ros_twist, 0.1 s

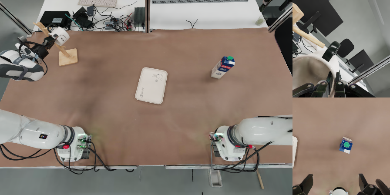R 503 -532 549, -6 1 -100, 6 -100 -1, 84. L 606 610 317, 89 -44 -5, -24 -58 78, 6. Camera -51 20 934, 35 0 -94, 0 -100 -1

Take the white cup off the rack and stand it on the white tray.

right_twist: {linear: {x: 0.000, y: 0.000, z: 0.000}, angular: {x: 0.00, y: 0.00, z: 0.00}}
right_gripper: {position: 0.085}
left_twist: {linear: {x: 0.000, y: 0.000, z: 0.000}, angular: {x: 0.00, y: 0.00, z: 0.00}}
left_gripper: {position: 0.000}
